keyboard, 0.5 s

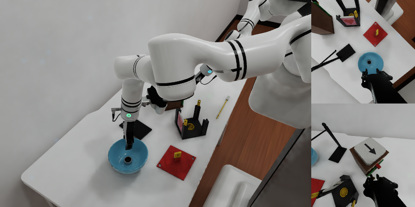R 160 696 855, -45 88 18, 35 -2 94, 20. L -91 656 509, -14 99 6, 24 9 -97, 43. Camera 799, 1 68 73, 100 -1 0

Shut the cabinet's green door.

R> z2
